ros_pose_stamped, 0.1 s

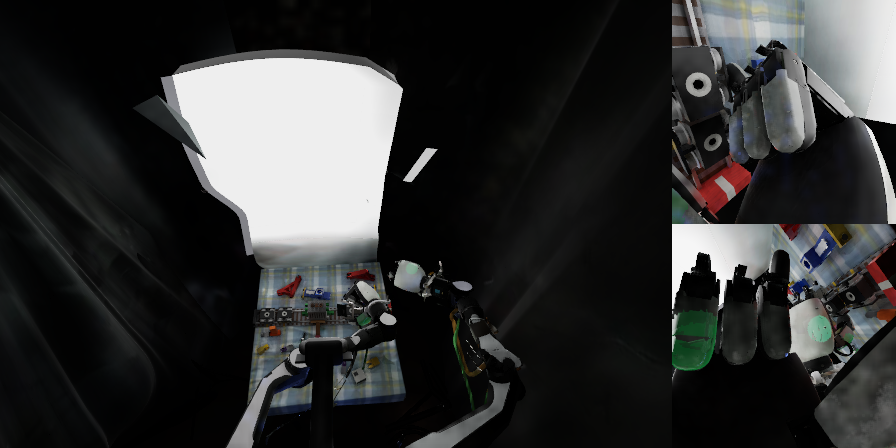R 566 -281 121, 5 22 -97, -47 -85 -22, 90, tips 48 137 67, 57 20 76, 27 85 -6, 44 78 -15, 57 75 -29. L 498 -82 39, 0 17 -99, 100 0 0, 55, tips 36 -113 74, 41 -34 82, 19 -77 4, 34 -75 -9, 48 -74 -22. Camera -47 -45 1183, 64 0 -77, -3 -100 -3
right_pose: {position: {x: 0.5656, y: -0.2806, z: 0.1210}, orientation: {x: -0.962, y: 0.246, z: 0.003, w: 0.115}}
right_gripper: {position: 0.0898}
right_thumb: {thumb_x: 0.0478, thumb_y: 0.1367, thumb_z: 0.0669}
right_index: {index_x: 0.0572, index_y: 0.0198, index_z: 0.0760}
right_middle: {middle_x: 0.0273, middle_y: 0.0849, middle_z: -0.0060}
right_ring: {ring_x: 0.0441, ring_y: 0.0783, ring_z: -0.0151}
right_little: {little_x: 0.0573, little_y: 0.0754, little_z: -0.0291}
left_pose: {position: {x: 0.4978, y: -0.0824, z: 0.0395}, orientation: {x: -0.706, y: -0.703, z: -0.060, w: 0.060}}
left_gripper: {position: 0.0553}
left_thumb: {thumb_x: 0.0362, thumb_y: -0.1125, thumb_z: 0.0741}
left_index: {index_x: 0.0407, index_y: -0.0344, index_z: 0.0819}
left_middle: {middle_x: 0.0193, middle_y: -0.0766, middle_z: 0.0038}
left_ring: {ring_x: 0.0343, ring_y: -0.0754, ring_z: -0.0087}
left_little: {little_x: 0.0481, little_y: -0.0743, little_z: -0.0223}

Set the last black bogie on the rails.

right_pose: {position: {x: 0.5656, y: -0.2808, z: 0.1211}, orientation: {x: -0.962, y: 0.246, z: 0.003, w: 0.115}}
right_gripper: {position: 0.0949}
right_thumb: {thumb_x: 0.0480, thumb_y: 0.1362, thumb_z: 0.0669}
right_index: {index_x: 0.0574, index_y: 0.0204, index_z: 0.0759}
left_pose: {position: {x: 0.4998, y: -0.0831, z: 0.0348}, orientation: {x: -0.708, y: -0.701, z: -0.062, w: 0.057}}
left_gripper: {position: 0.0404}
